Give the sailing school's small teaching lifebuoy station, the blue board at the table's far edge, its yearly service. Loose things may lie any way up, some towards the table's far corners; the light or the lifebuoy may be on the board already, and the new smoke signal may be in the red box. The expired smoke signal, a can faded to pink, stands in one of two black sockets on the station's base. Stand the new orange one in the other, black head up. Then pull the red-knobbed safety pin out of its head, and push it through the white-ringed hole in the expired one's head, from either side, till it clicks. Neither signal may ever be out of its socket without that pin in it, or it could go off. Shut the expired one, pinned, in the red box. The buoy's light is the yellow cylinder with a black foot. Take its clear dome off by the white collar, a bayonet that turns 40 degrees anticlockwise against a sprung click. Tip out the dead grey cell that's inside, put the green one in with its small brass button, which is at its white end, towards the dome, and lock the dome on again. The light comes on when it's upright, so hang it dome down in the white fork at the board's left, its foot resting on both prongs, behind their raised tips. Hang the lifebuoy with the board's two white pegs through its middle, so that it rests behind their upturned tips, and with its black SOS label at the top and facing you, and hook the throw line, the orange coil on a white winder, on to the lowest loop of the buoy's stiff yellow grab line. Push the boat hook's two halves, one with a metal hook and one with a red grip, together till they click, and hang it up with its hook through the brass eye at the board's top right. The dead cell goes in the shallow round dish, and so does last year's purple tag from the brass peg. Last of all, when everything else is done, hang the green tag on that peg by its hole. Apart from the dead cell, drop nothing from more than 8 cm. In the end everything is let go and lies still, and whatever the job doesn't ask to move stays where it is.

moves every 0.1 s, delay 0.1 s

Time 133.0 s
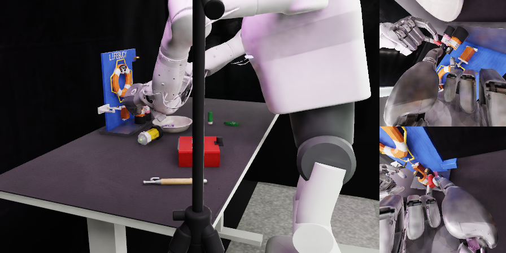C517 R463580596404518480476476594011e569516636 L456574570503557582400499505030e499497479

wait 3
R498500500
R497500500
R497500499
R496500499
R500500500
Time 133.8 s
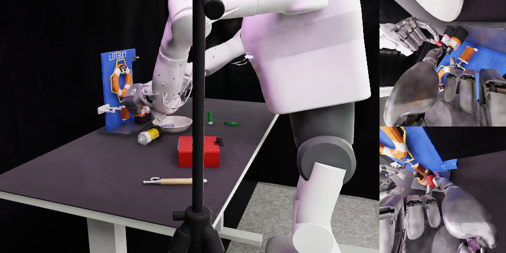C517 R462580596404518480476476594011e568516635 L456574570503557582400499505030e499497479

R500500500
hold
hold
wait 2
R500500500500500500522 L507500489499502500500
R500500500500500500522 L515500477498503500500
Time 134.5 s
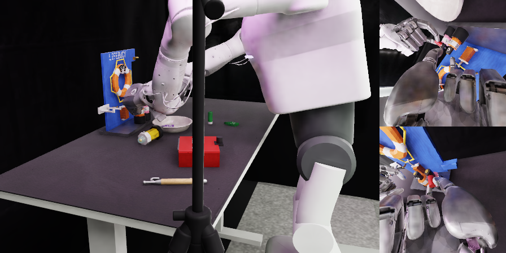C517 R462580596404518480476476594014e568516635 L457574568505557582400499507030e499495476

R500500500500500500515 L521499464498503500500
L527499456497503499500
R509498502 L530499451496502499500
R519497504 L532498450497502500500e511487455
R520497506 L533498450497502501500e515489454
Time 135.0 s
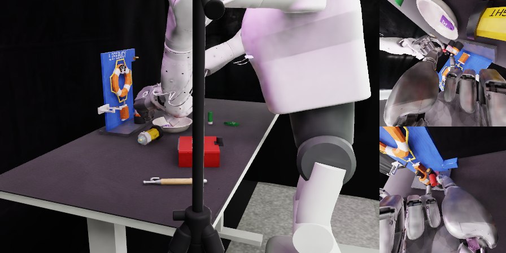C517 R466579596404518479475476594029e570515637 L473574545510562578401500513030e502487459

R518497506 L533498449496501501500
R510499504 L535497451496500502500
R503500502 L536498451497499502500
Re504505499 L535499450497498502500
Re503506499 L536499452497498503500
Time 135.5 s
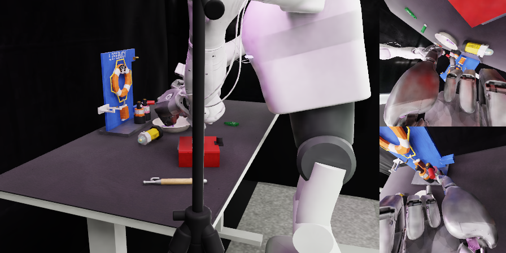C517 R470578597404517480476476594029e575514641 L493573518508568573401497514030e520484433

L538499453498496503500
L538499454498495504500e578507450
L538500456497495505500
L537500460497494506500
L534503461495492506500e582499491
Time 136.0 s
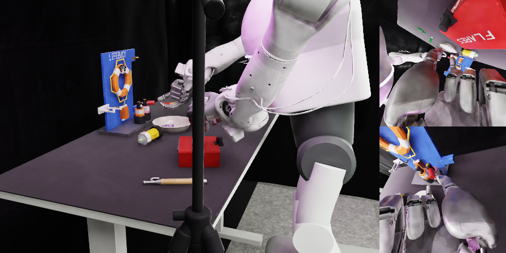C517 R470578597404518480476476594029e576515640 L515572494497572570401488507030e556487412

L530502470495492506500
L515505488497495504500
L503510503
L499506505
L500502501
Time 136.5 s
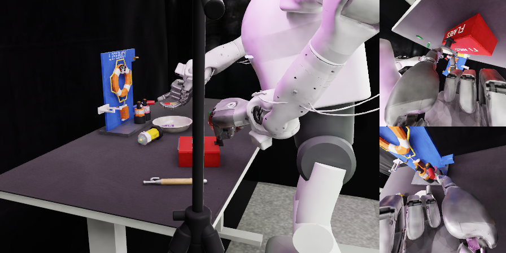C517 R471578597404518480476476594029e576515640 L522575489488574566402483501030e574489411

L500500500
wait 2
L498508506500499501500
L497515512
L496514513
L496514513
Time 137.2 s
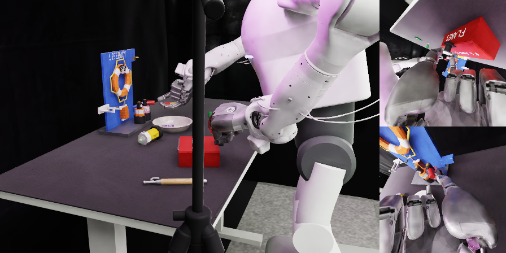C517 R471578597404518480476476594029e576515640 L521580493487574566402482500030e573495411

L497511510
L498507507
L499503503e495504501
Le493499499
hold
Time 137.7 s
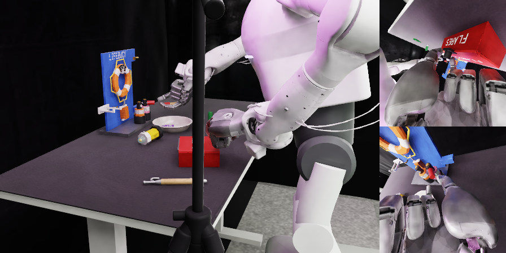C517 R471578597404518480476476594029e576515640 L520584496486574566402482501030e574501413

hold
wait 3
L500500500499500500495
L500500500499500500495
L500500501500500500493
L500500500500500500493
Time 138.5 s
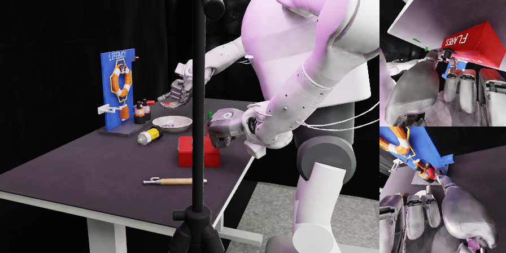C517 R471578597404518480476476594029e576515640 L520584496486575565402482500024e574501413

L500500500500500500493
L500500500500500500493
L500500500500500500493
L500500500500500500495
L500500500500500500495
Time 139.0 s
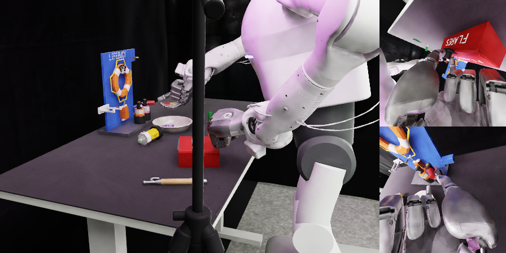C517 R471578597404518480476476594029e576515640 L520584496486575565402482500017e574501413

L500500500500500500495
L500500500500500500507
hold
hold
hold
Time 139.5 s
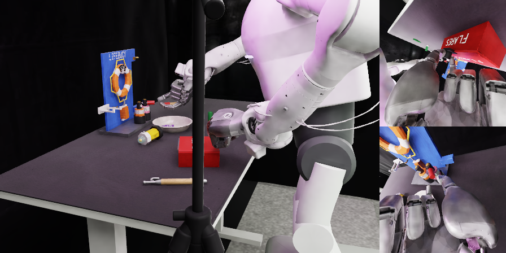C517 R471578597404518480476476594029e576515640 L520584496486575565402482500017e571498412

L499495500500500494500
L498489500500500488500
L496485500500500484500
L495483500499500481500
L496483501499501480500e506480498
L495483500500501480500e521490498
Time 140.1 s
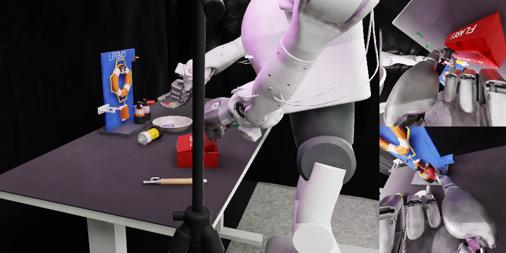C517 R471578597404518480476476594029e576515640 L517576496510576565401513500016e562488411

L491482500501500481500
L490483500500500480500
L489484500500500480500
L487485500500500481500
L486486500500501481500
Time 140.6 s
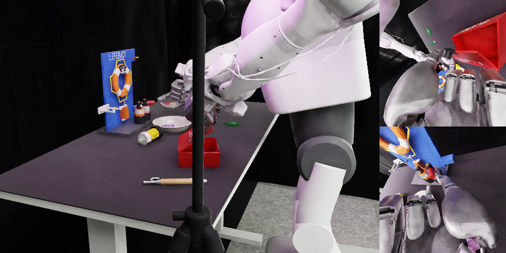C517 R471578597404518480476476594029e576515640 L512567496538566565413550500016e564485411

L485487500500501480500e474497503
L484488501500500481500e470496504
L483490501499500481500
L483491501499502480500
L482492500498503481500
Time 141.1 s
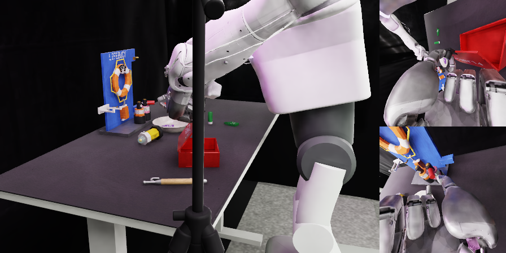C517 R471578597404518480476476594029e576515640 L503561496560547564438579501016e549485414

L481494500498503482500
L481496501498504481500
L481497501498503481500
L481498501499502481500
L482500501500499482500
